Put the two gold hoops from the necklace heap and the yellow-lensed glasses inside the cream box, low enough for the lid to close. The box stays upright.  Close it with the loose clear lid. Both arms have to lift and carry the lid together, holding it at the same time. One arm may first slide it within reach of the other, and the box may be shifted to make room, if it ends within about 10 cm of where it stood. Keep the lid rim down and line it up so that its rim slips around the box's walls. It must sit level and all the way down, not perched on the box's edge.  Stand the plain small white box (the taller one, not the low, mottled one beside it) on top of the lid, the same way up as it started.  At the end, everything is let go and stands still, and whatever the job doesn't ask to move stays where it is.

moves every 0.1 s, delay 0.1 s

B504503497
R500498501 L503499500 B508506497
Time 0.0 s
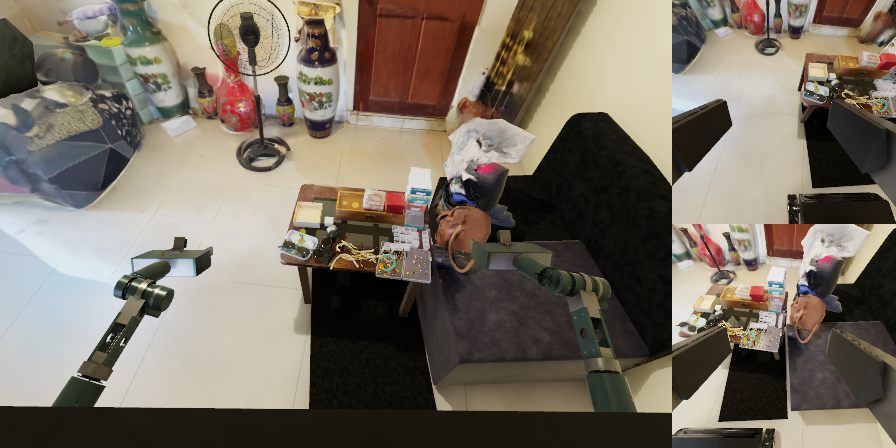C552 R605685376501565576600501498080e606644236 L401689375502568573600498499080e392644236 E500552

R500497502 L503499500 B512508497
R500498501 B515510497
B516511496
B516512496
R500498501 B516512496
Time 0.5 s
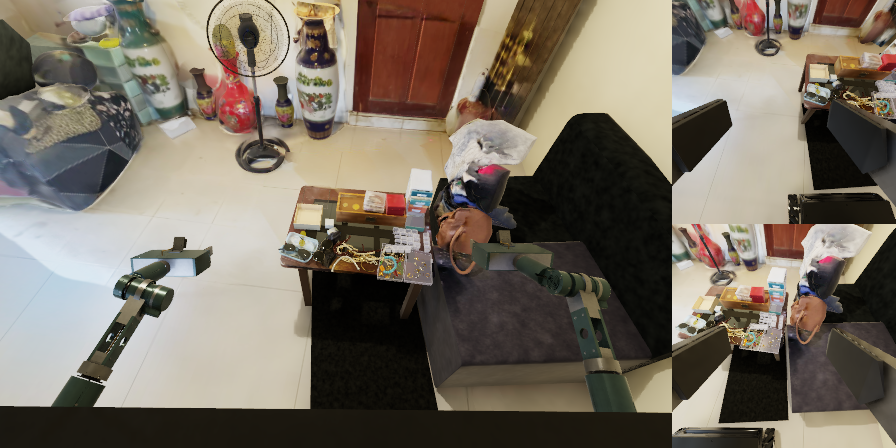C551 R600682374502565576600501497080e599640234 L397686376503568573600498497080e385640236 E500552

R500498501 B517512496
B517512496
B517511496
B516511496
B516511496
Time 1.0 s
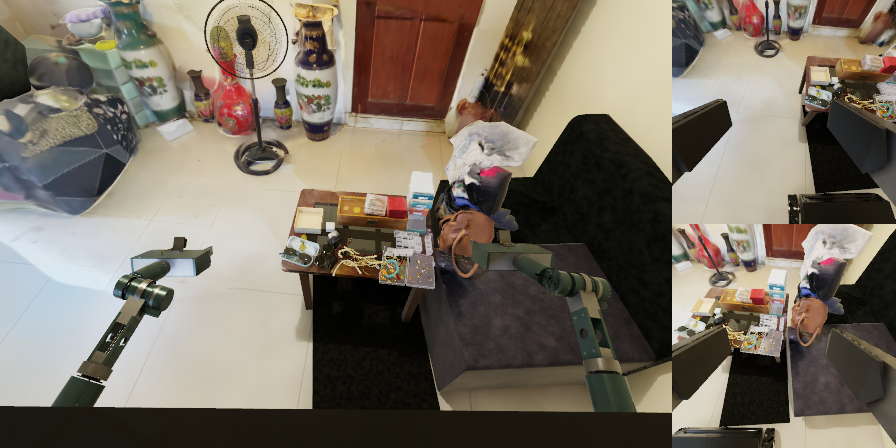C552 R604686373501565576600501498080e604645232 L401690373503568574600498498080e390644233 E500552

B516512496
B516512496
B516512496
B516512496
B516511496
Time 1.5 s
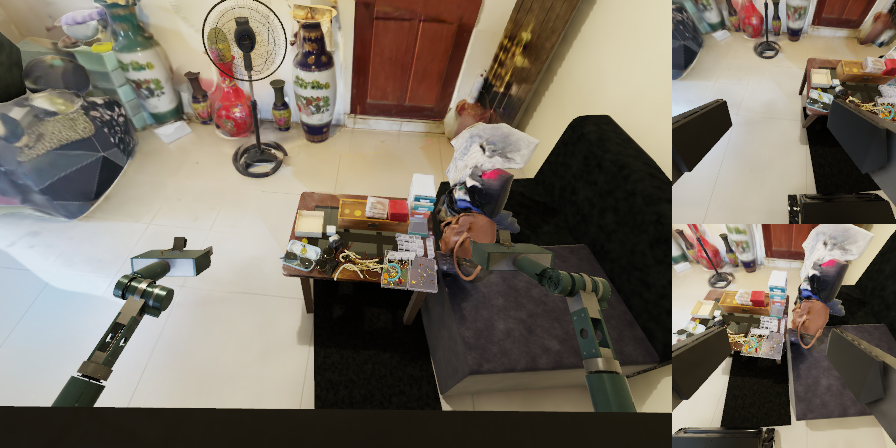C552 R605682378502565576600501497080e604640237 L402686380504568573600498497080e390640241 E500552

B517511496
B517511496
B517512497
B516512496
B516512496
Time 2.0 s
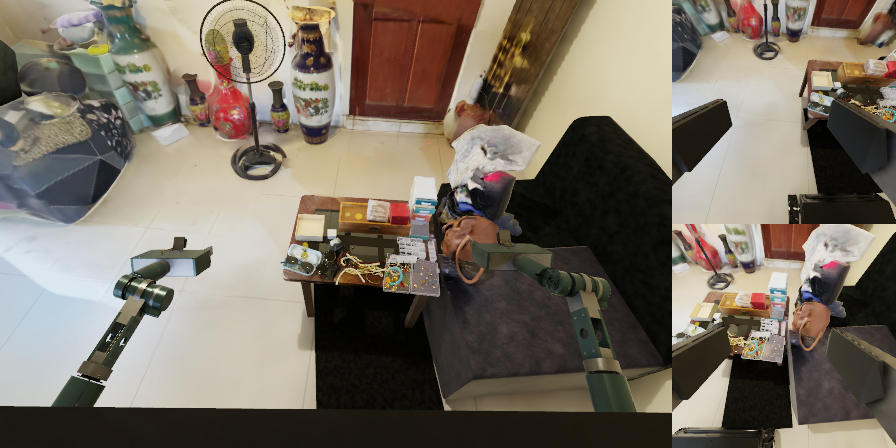C552 R605684378501565576600501498080e606642237 L401688377503568574600498498080e392642238 E500552

B516512496
B516511496
B516511496
B516511496
B516512496
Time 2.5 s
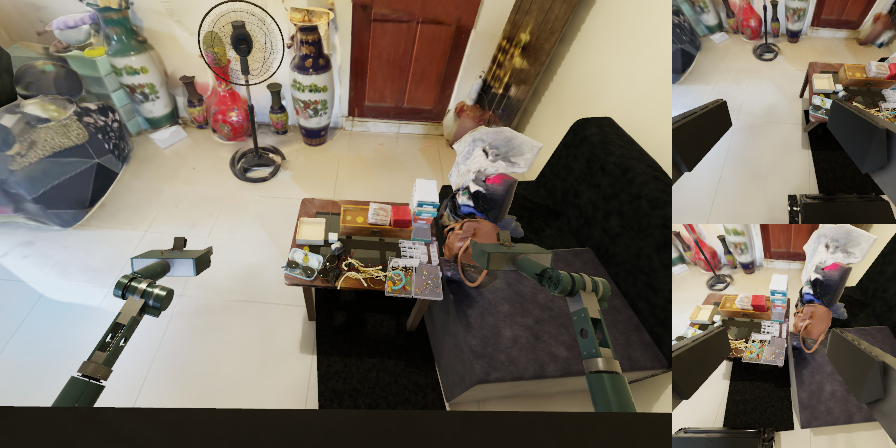C552 R607685375500565576600501499080e609644235 L403689373502568574600498499080e395643234 E500552

B516512496
B517512496
B517512497
B517512496
B516512496
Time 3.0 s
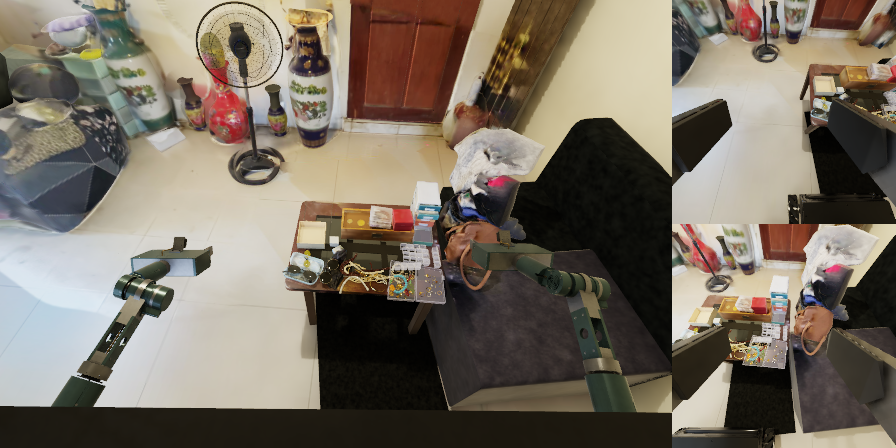C552 R603685378501565576600501498080e604643237 L400689378503568574600498498080e390643238 E500552

B516511496
B516511496
B516511496
B516512496
B516512496
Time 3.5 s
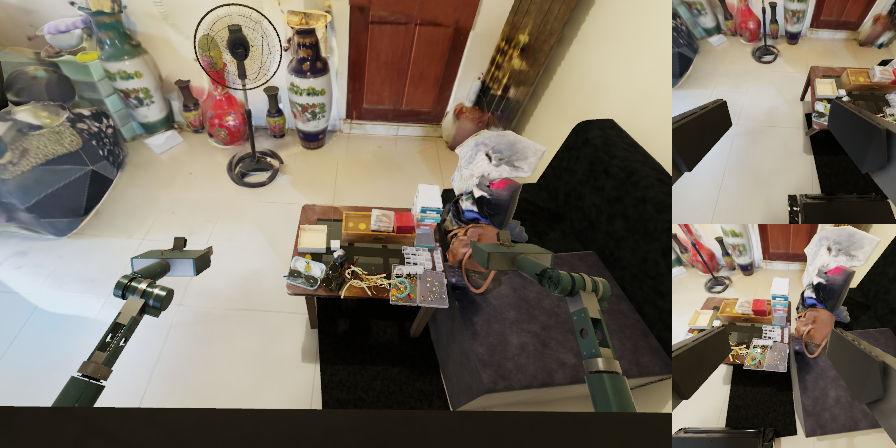C551 R603683380500565576600501499080e606642239 L400687376502568574600498500080e392641237 E500552

B516512496
B516512496
B516511497
B516511497
B516511496
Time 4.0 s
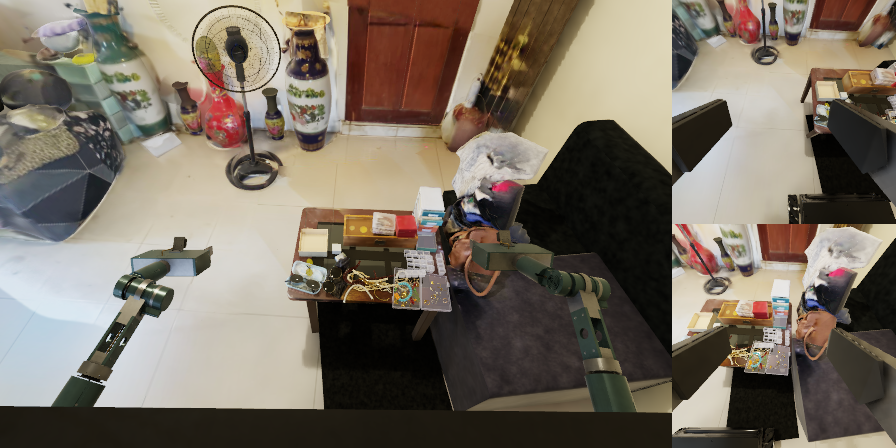C552 R603686376501565576600501498080e603644236 L400690376503568574600498498080e389644237 E500552

B517512496
B517512496
B517512496
B516512496
B516512496
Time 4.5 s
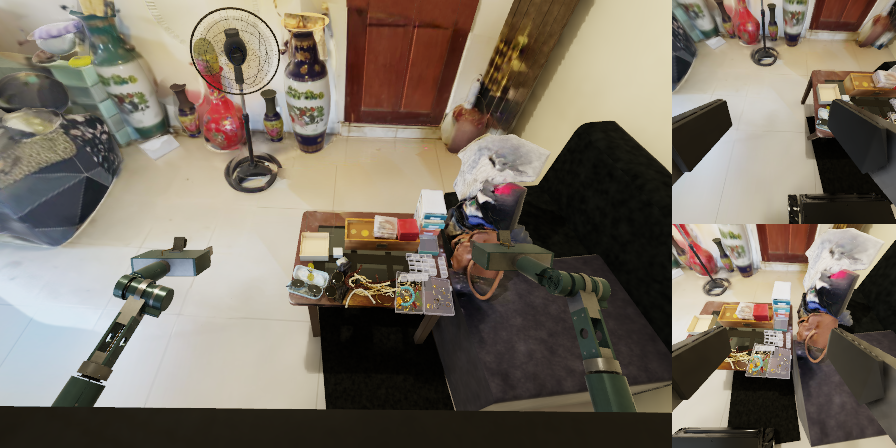C552 R603687374500565576600501499080e605645233 L399691371502568574600498499080e391645232 E500552

B516512496
B516511496
B516511496
B516511496
B516512496
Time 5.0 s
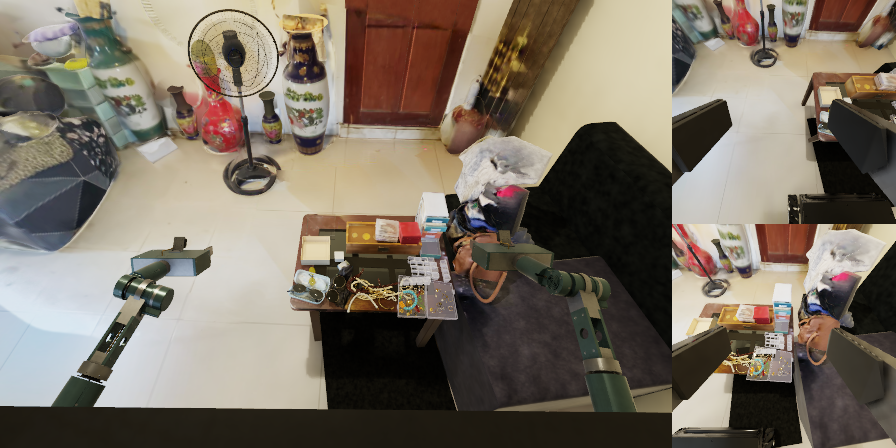C552 R600682375501565576600501498080e601641234 L396686374503568574600498498080e386641235 E500552

B516512496
B516512496
B516512496
B516512496
B517512496
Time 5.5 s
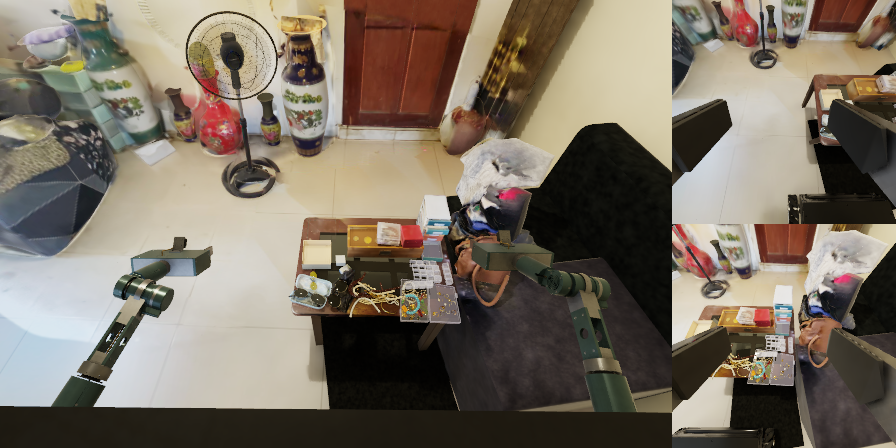C552 R601686375501565576600501498080e602644235 L397690374502568574600498499080e388644234 E500552

B517511496
B517511496
B516511496
B516512496
B516512497
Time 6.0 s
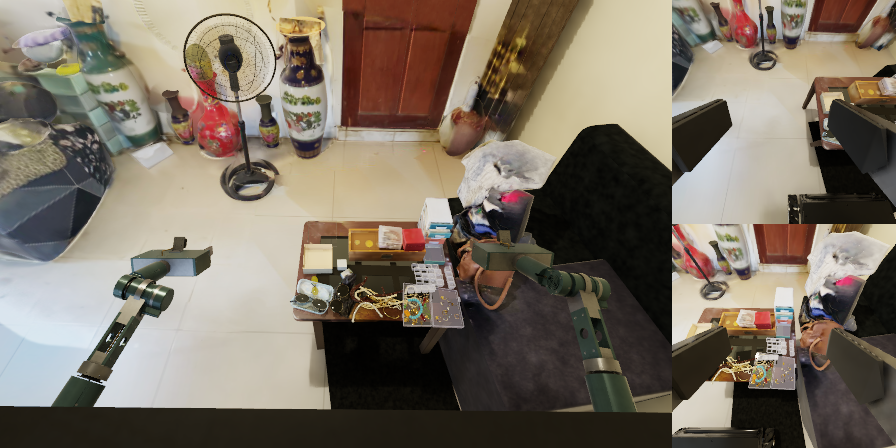C552 R604683382501565576600501498080e604642241 L400687381503568574600498498080e390642242 E500552

B516512497
B516512496
B516512496
B516512496
B516512496
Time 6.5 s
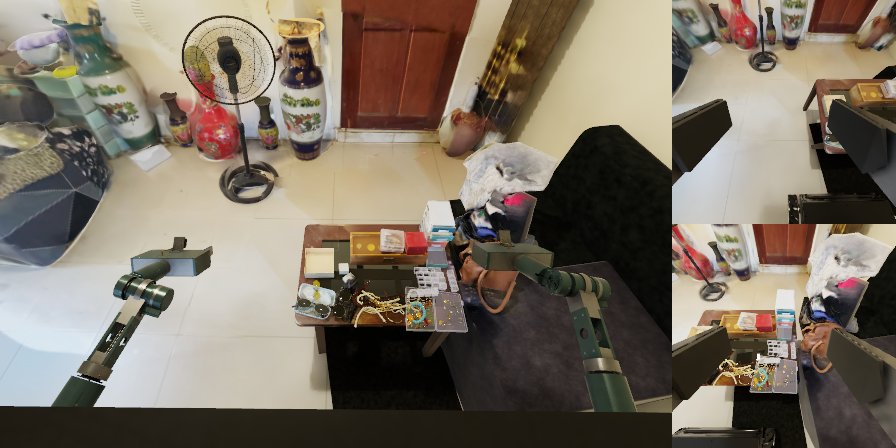C553 R604689374500565576600501499080e606648234 L401693372502568574600498499080e392648233 E500552

B516511496
B516511496
B516511496
B516512496
B516512496
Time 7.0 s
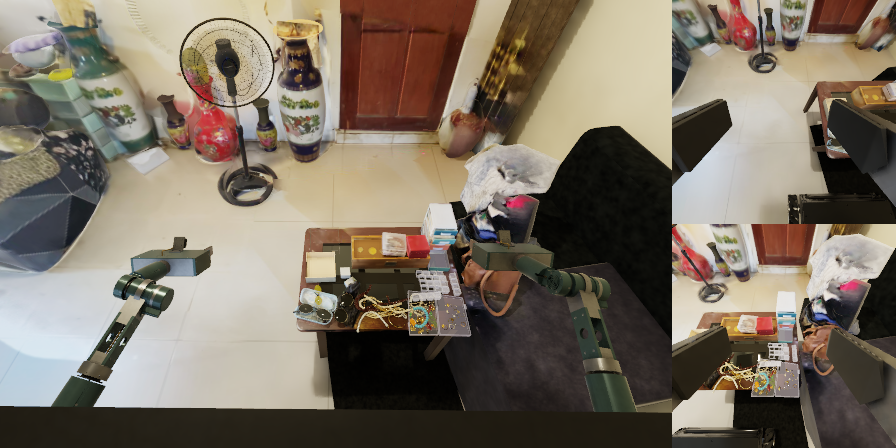C552 R603683380500565576600501499080e605642239 L399687377502568574600498499080e391642238 E500552

B516512496
B516512496
B516512496
B517512496
B517512496
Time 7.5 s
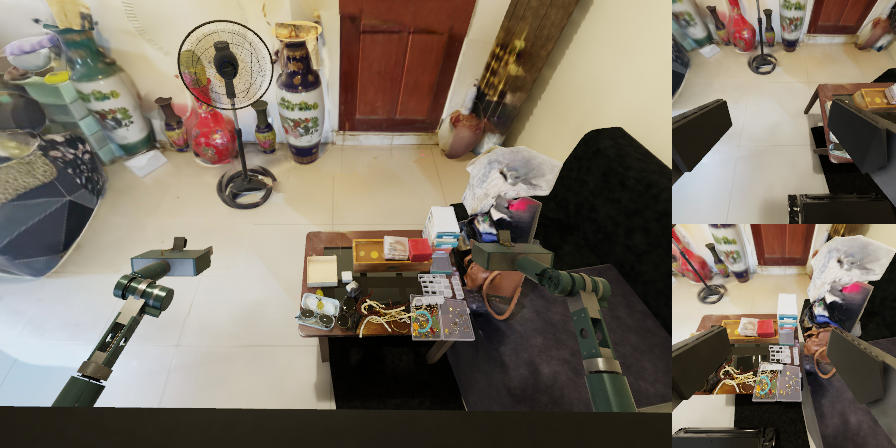C552 R603684381501565576600501498080e603643241 L399688382503568574600498498080e389643242 E500552

B517512496
B516511497
B516511496
B516511496
B516512496
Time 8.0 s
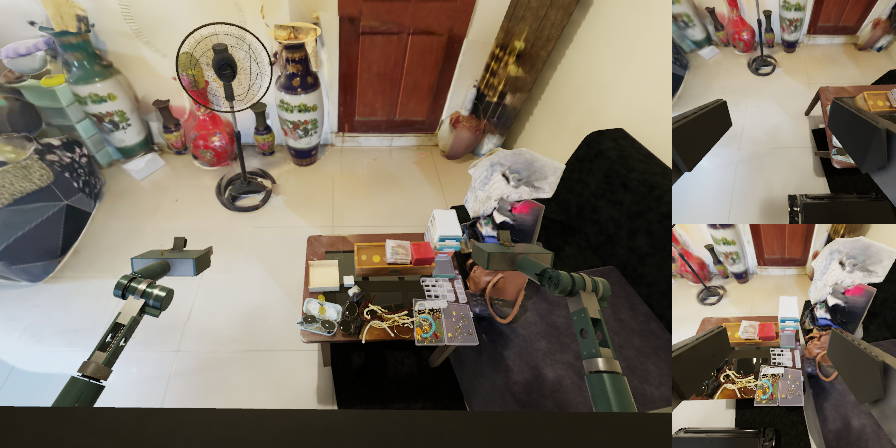C552 R606685376501565576600501497080e606643235 L402689377503568574600498498080e392643237 E500552

B516512496
B516512496
B516512496
B516512496
B516512496
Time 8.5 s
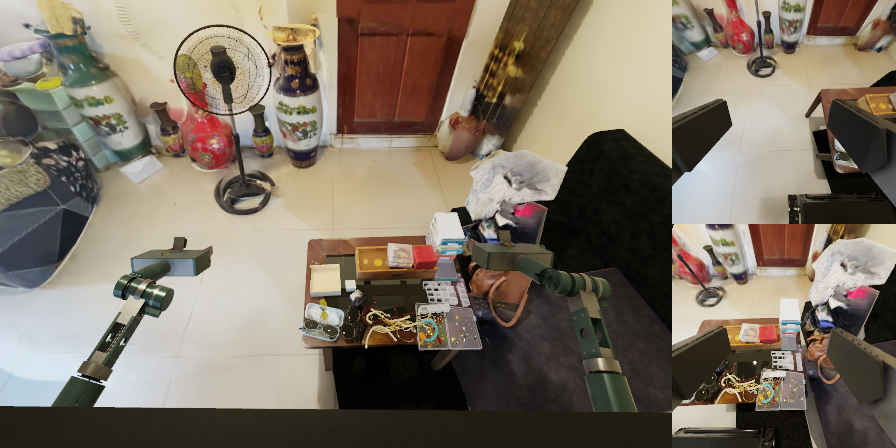C552 R603687381501565576600501498080e604645241 L399691380502568574600498499080e390645241 E500552

B516512496
B516512496
B516511497
B516511496
B516511496
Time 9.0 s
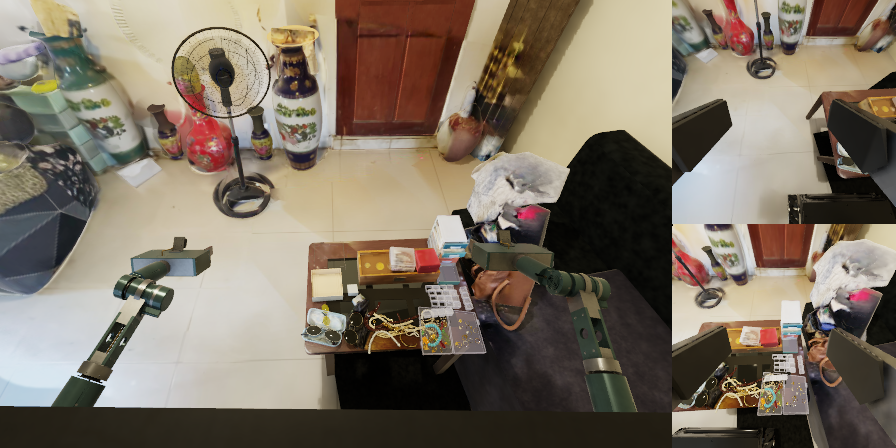C553 R605686373500565576600501499080e607644233 L402690372502568574600498499080e393644232 E500552

B516512496
B516512496
B516512496
B516512496
B516512496
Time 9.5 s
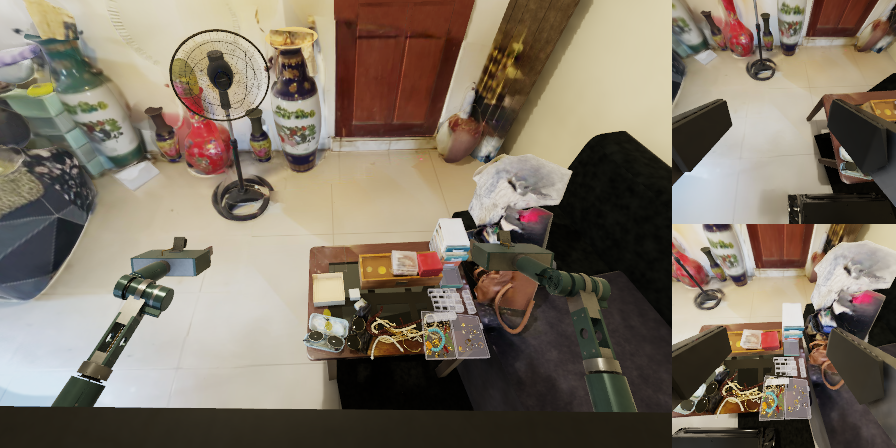C552 R601684377501565576600501498080e601643237 L397688377503568574600498498080e387643238 E500552

B516512496
B516512496
B516512496
B516512496
B516512496
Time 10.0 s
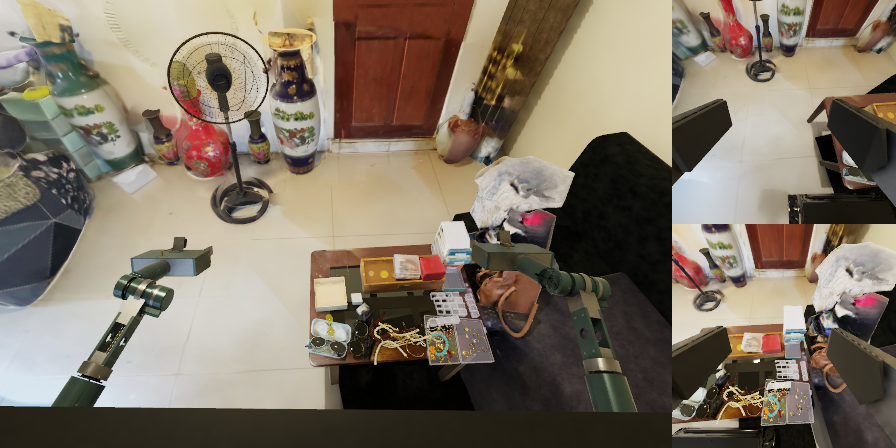C552 R603686376500565576600501500080e605645235 L399690372502568574600498500080e391645233 E500552

B516511497
B516511497
B516511496
B516512496
B516512496
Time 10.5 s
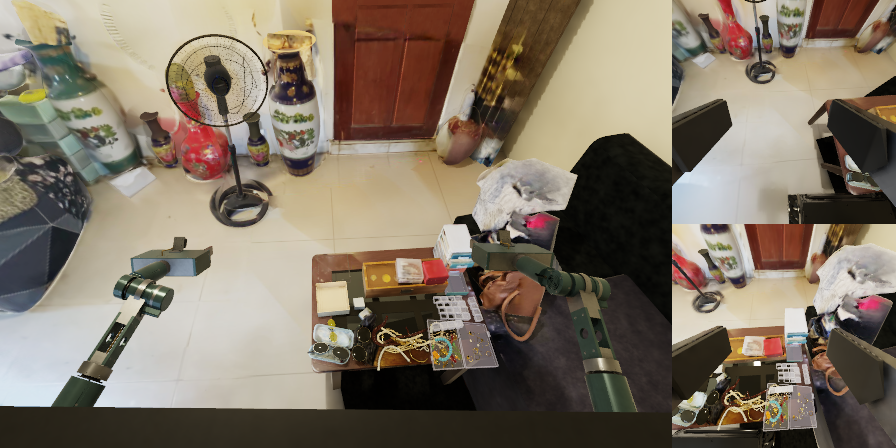C553 R604688376500565576600501500080e607646235 L400692372502568574600498500080e393646233 E500552

B517512496
B517512496
B517512496
B516512496
B516512496
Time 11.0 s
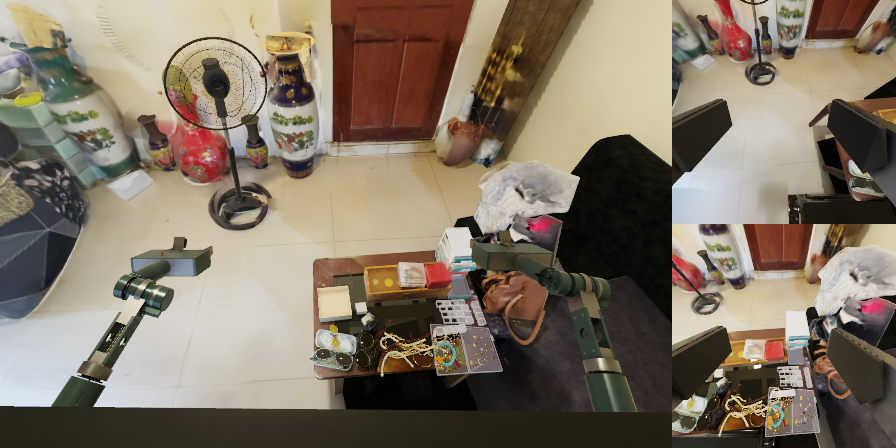C552 R607682379501565576600501498080e608640238 L404686378503568574600498498080e394640239 E500552

B516512496
B516512496
B516512496
B516512496
B516512496
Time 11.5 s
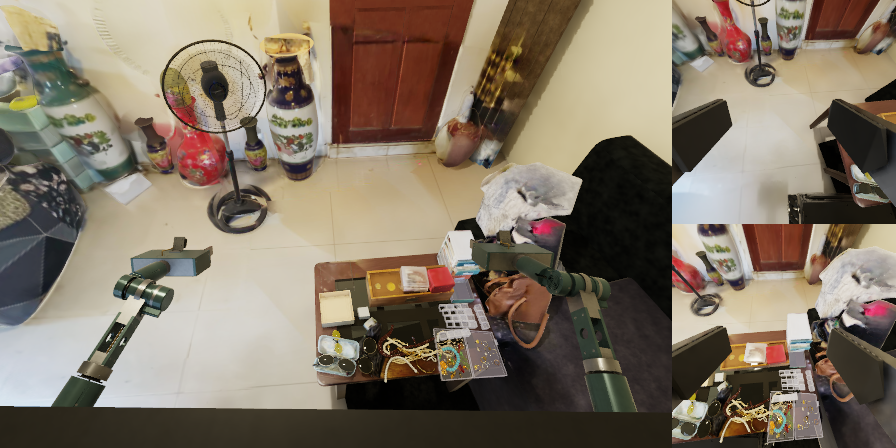C552 R601686379500565576600501500080e604645238 L397690375502568574600498500080e390645236 E500552

B516511496
B516511496
B516511496
B516512496
B516512497
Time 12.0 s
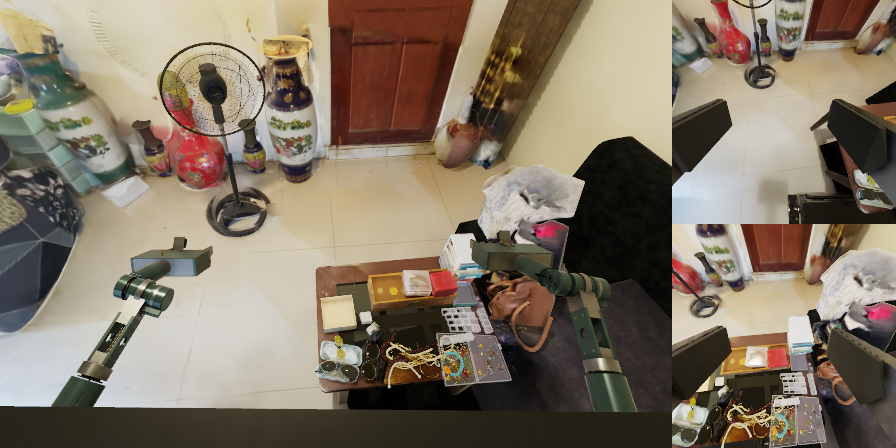C552 R605685377501565576600501499080e606644237 L402689376502568574600498499080e392643236 E500552

B516512497
B516512496
B516512496
B516512496
B516512496
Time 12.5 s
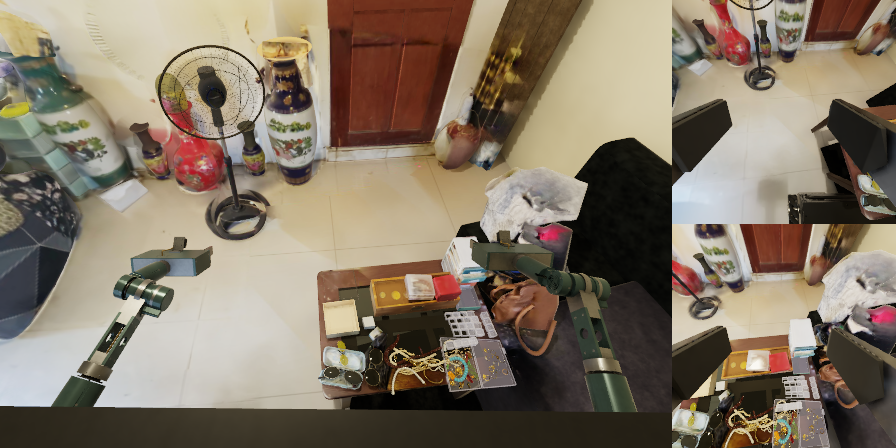C551 R601681380501565576600501498080e602640240 L398685379502568574600498499080e388640239 E500552

B516512496
B516512496
B516512496
B516512496
B516512496
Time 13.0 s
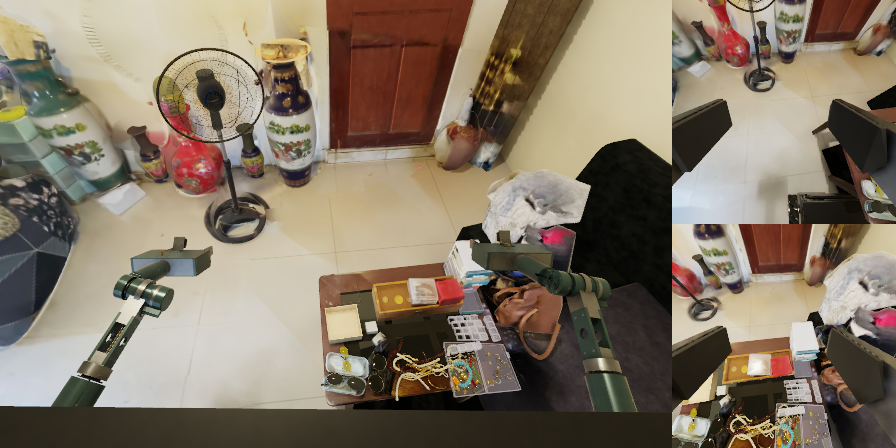C552 R601687374501565576600501498080e602645233 L398691373503568574600498498080e388645234 E500552

B516512496
B516512496
B516511496
B516511496
B516511496
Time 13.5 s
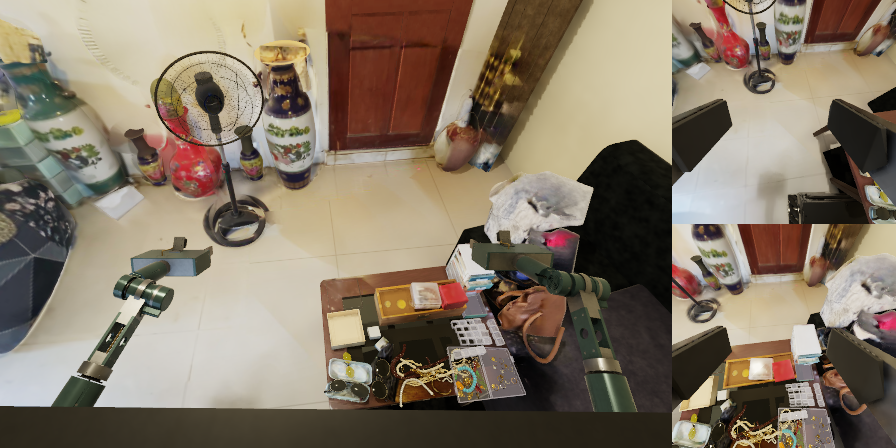C552 R604684380500565576600501499080e606642239 L400688377502568574600498500080e392642237 E500552

B512509497
B508506498
B504504499
hold
hold
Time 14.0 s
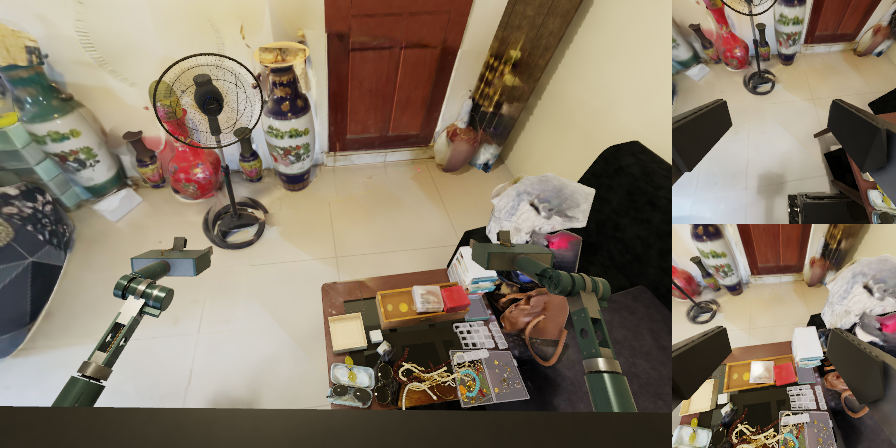C552 R606686378501565576600501498080e606645237 L403690378503568574600498498080e393645239 E500552

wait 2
L501503500e501500502
L506515501497500499500e504500507
L513530501492499498500e509501515
L521540502490498498500e513501522
L528548501488499498500e517500526
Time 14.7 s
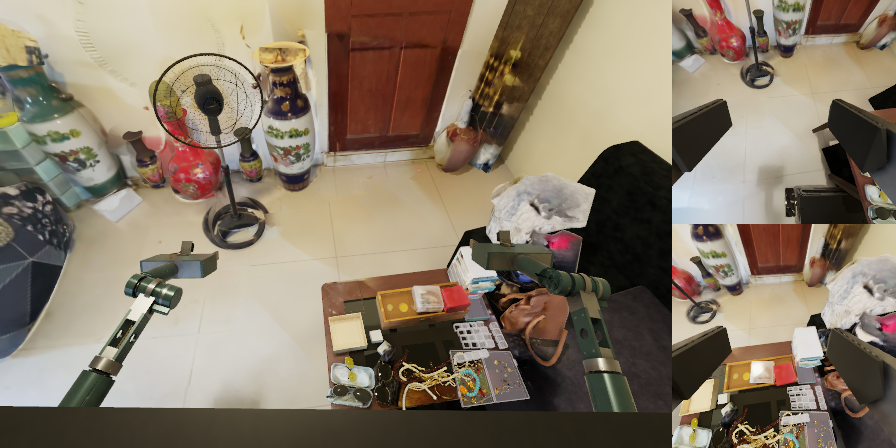C552 R606686378501565576600501498080e606645237 L408702378503574567600496500080e396645244 E500552

L534554498486500498500e520498530
L539555495485499498500e522496533
L542553491484500499500e523494535
L543548488484501500500e523492536
L542542486484501500500e523490535
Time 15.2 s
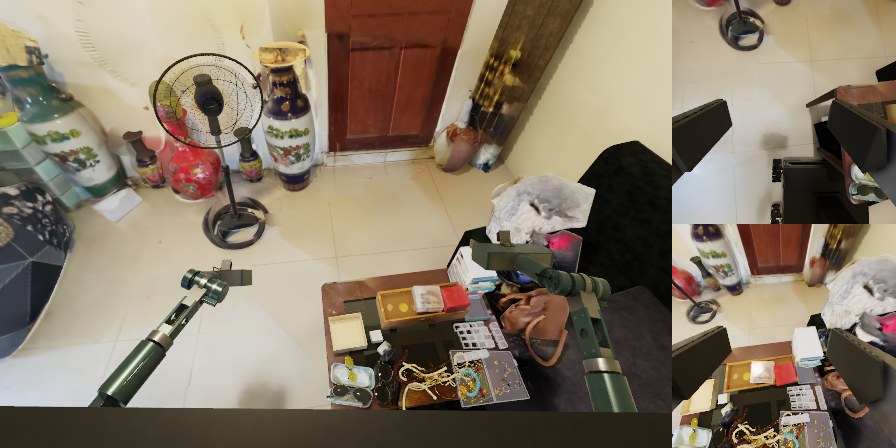C552 R606686378501565576600501498080e606645237 L427731373504590543600494502080e407643260 E500552

L539535483485502501500e523488533
L534527483487502502500e521488529
L529521483489502503500e518488525
L522515485491502503500e515489521
L515510489494502502500e511491515
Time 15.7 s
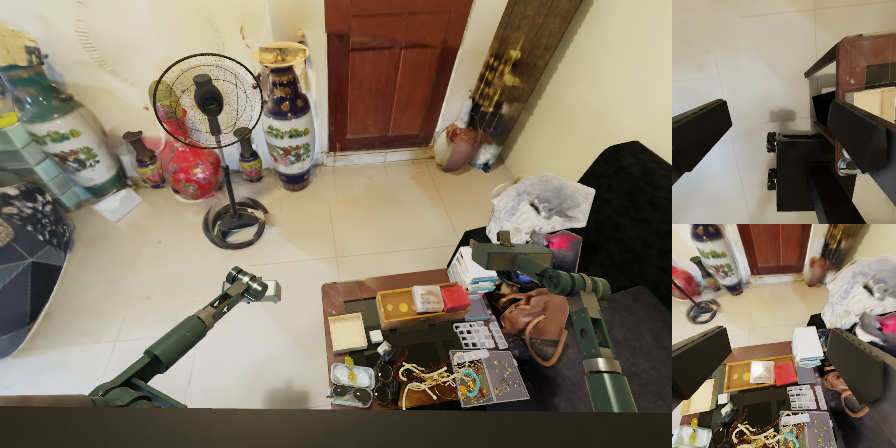C552 R606686378501565576600501498080e606645237 L443746363501598521600499500080e417638274 E500552

L508504494497501501500e506495509
L503501498e503498504
hold
hold
hold
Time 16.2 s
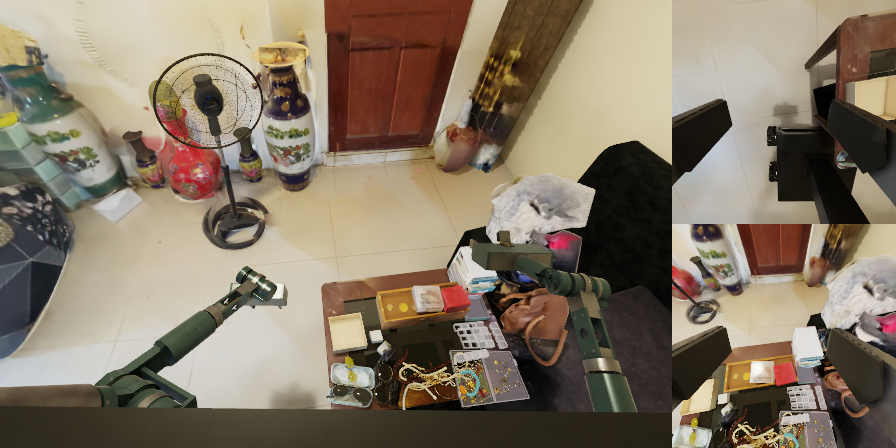C552 R606686378501565576600501498080e606645238 L445747361500598518600500498080e419636277 E500552

hold
R499507498499501500500e498500501
R495526494494502501500e491500502
R488550486489503501500e481501505
R477570477484503502500e473500506
R463584465480503502500e466499508
R448590454478501502500e461497509
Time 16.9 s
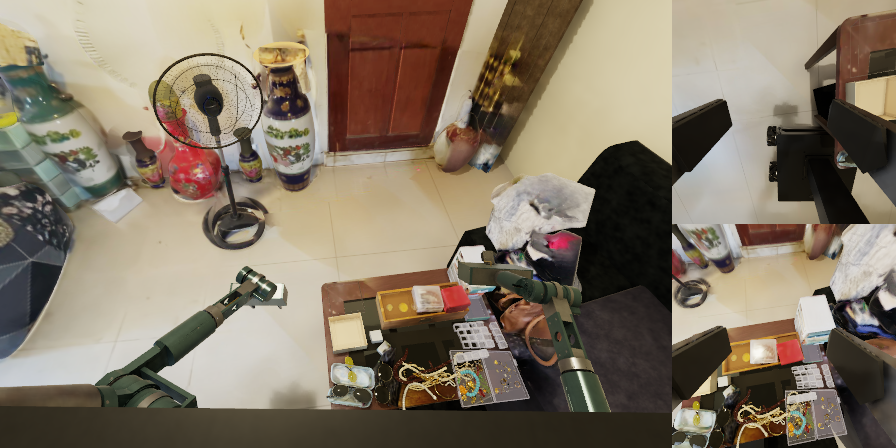C552 R598716367504581558600501492080e595645240 L445747361500598518600500498080e419636277 E500552

R432588443476498502500e457495510
R421580434476496501500e456492511
R413567429477493500500e456490511
R411552426479490500500e458488511
R414536429482489500500e461486510
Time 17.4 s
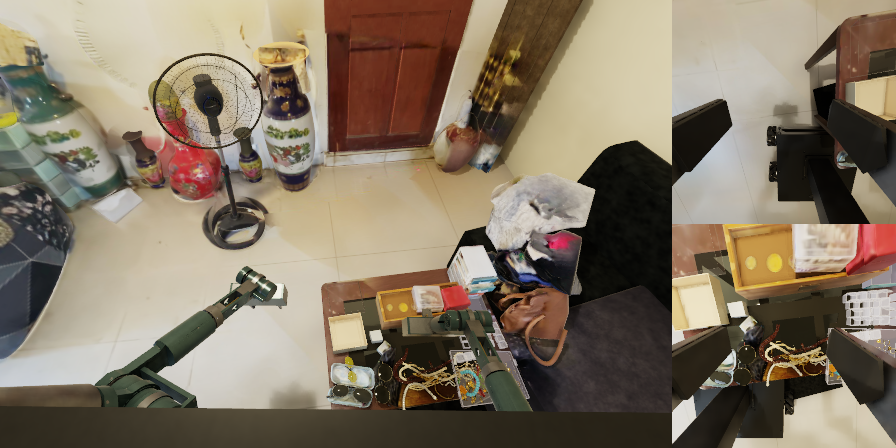C552 R563753336501597523600499500080e576642245 L445747361500598518600500499080e419636277 E500552

R423523435485489499500e465486509
R437513446488489499500e472487509
R453506461492491500500e479490507
R473501478496494500500e488493504
R490500491e495497502
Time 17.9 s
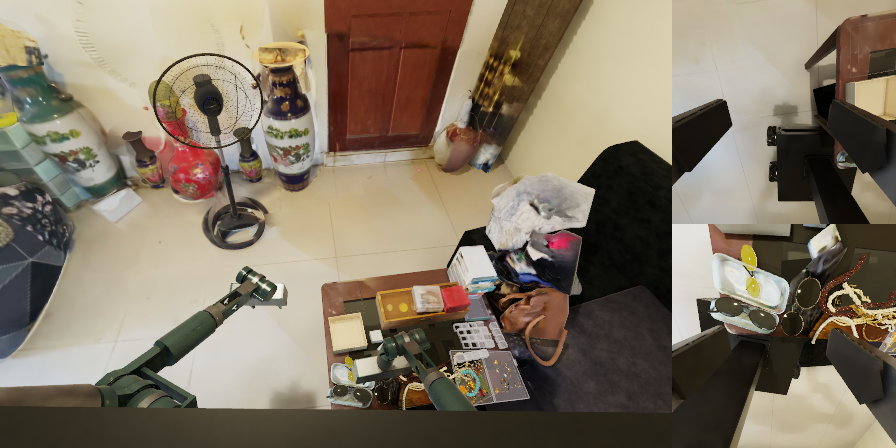C552 R530762308500600500598500518080e562636249 L445747361500598518600500499080e419636277 E500552

R498500499
hold
hold
hold
hold
R497504502500500500466 L502504503500500500460
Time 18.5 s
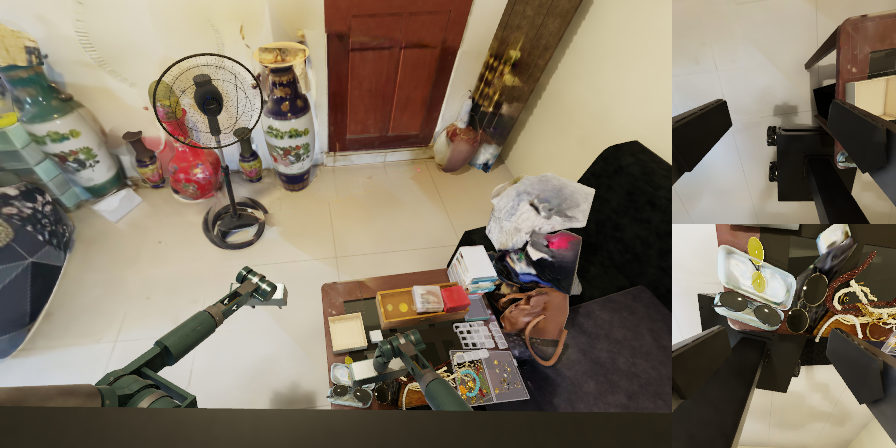C552 R529762307500600500598500520080e561635251 L445747361500598518600500499080e420635278 E500552

R495507505500500500466 L503508507500500500460
R494508508500500500486 L503508510500500500476
R494509509e508493538 L503508510500500500495
R494509509e507487549 L503508510e502478534
R497510511 L503508510e500490527
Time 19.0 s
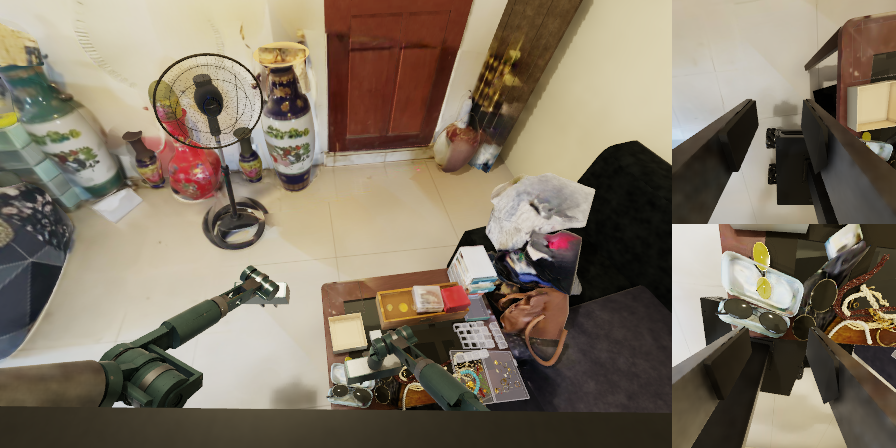C552 R525767310500600500598500519046e562633262 L448753365501598517600499499035e421630287 E500552

R495509510e497507516 L502507512
R495508507e497503517 L501508508
R495509506 L502509507
R494508509 L503509509
R493512508 L504511511
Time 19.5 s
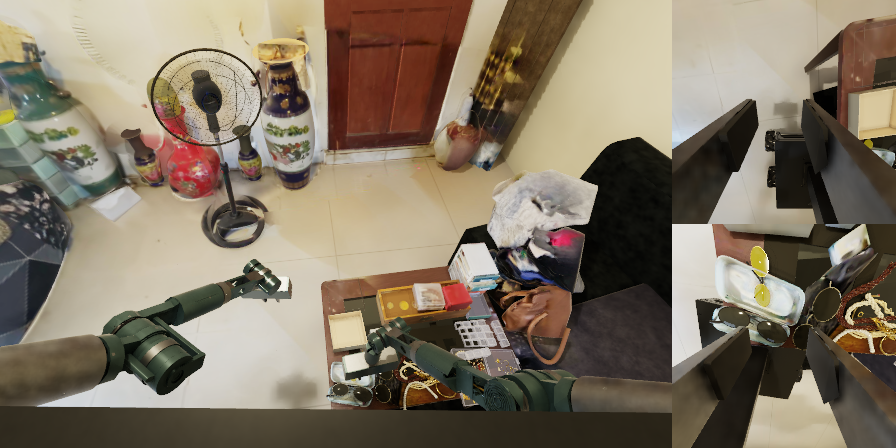C552 R522762309500600499598500521046e561625269 L446746365500598518600500500035e422619291 E500552

R493512507 L504511510
R493512508 L504511511
R493512508 L504511510
R493512508 L504511510
R495508504 L502508507
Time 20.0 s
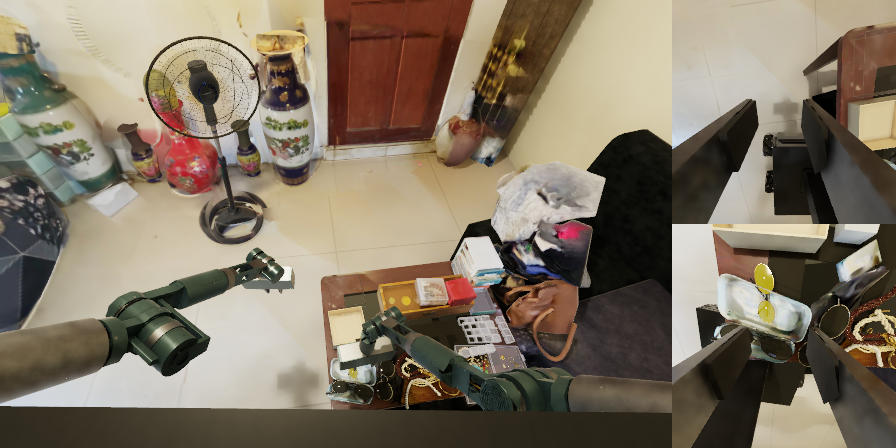C552 R517762314500600500598500519046e557628268 L447746371501598518600500499035e421618297 E500552

R496508504e503516501 L502508507e499507509
R495507505e505525494 L503509509
R496510507 L502512510
R496511505 L502511510e497520505
R496510505 L504511510e497522504
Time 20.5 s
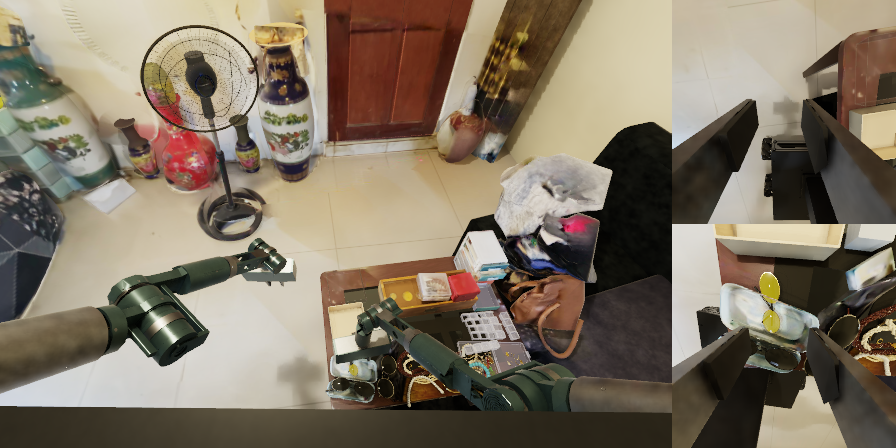C552 R514756318500600500598500518046e558631267 L450742376500599517600500498035e423614303 E500552

R495510505 L503512511
R495510505 L504512510
R496507504e506516505 L502508507
R498505502e509519502 L502508506
R501503504 L503509508
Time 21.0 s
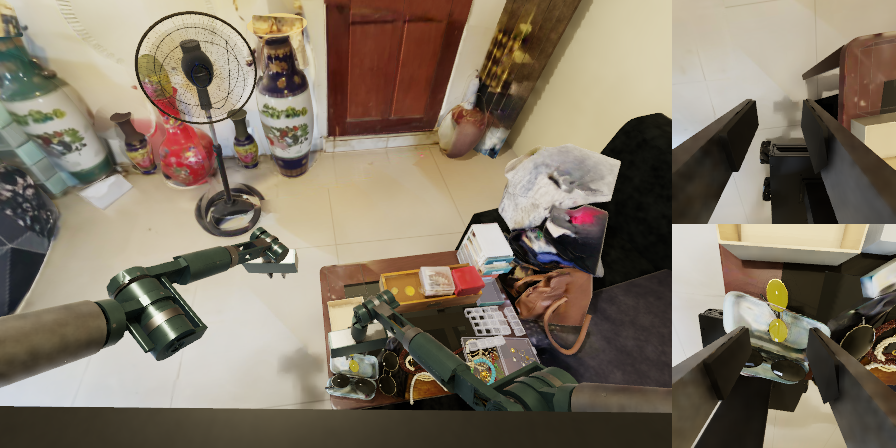C552 R517749324500600500598500520046e565634268 L454736382500598518600500500035e428613306 E500552

R499506502 L504512510
R499506501 L503512510
R498505502 L503511510
R498505502e512530502 L503511510
R498505502e514530505 L504511510
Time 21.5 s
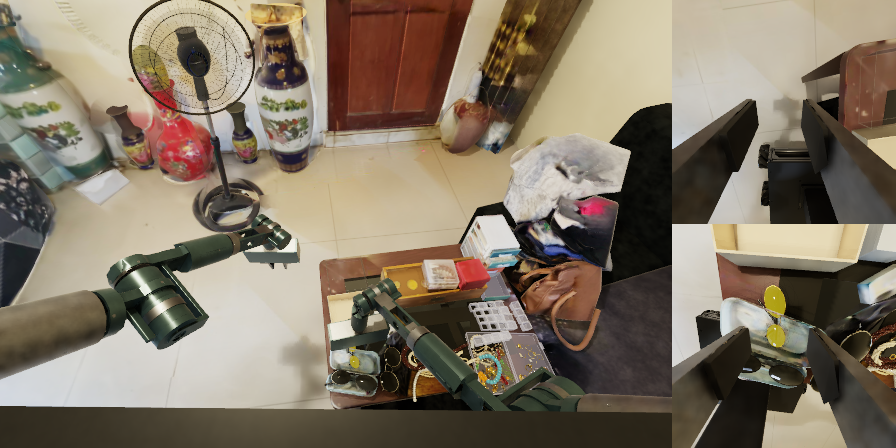C552 R512735319499600499598501519046e565631260 L453725383500598518600500500035e426603305 E500552

R502504504 L503508507
R500502502 L502507506
L502507506e496512507
R500502500e510521505 L502508506e496512507
R500502500e512519507 L498507507
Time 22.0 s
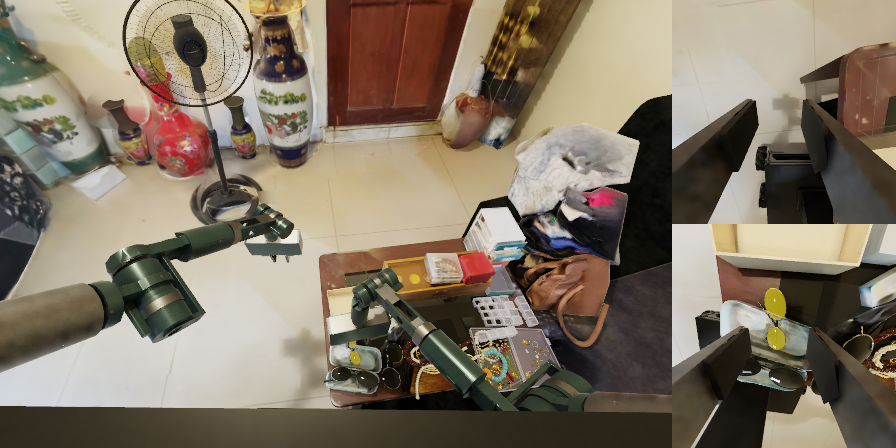C552 R511727322500600499598500520046e567633262 L454721387501598517600499500035e425601309 E500552

R502503501 L500506506
R500502501 L501507505e507505504
L502506504e510501505
Re507511507 L503503504
Re509510509 L501504503
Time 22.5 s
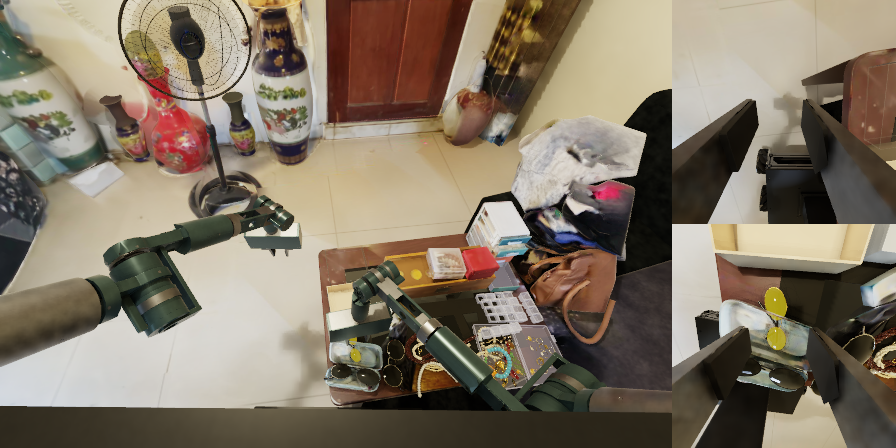C552 R509719321500600499598500519046e569633263 L453715390500598518600500499035e423598310 E500552

R502501502 L501504504e503504503
L500506503e507501504
L502503504
L502504503
Re506509508 L501504503
